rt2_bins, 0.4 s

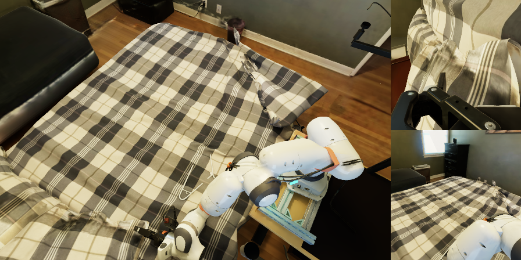R 511 672 61, 92 25 -29, -28 -9 -96, 88. Camera 228 586 1203, 29 -41 -86, -81 -58 0

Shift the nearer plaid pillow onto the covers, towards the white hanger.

0 131 128 128 129 128 127 1
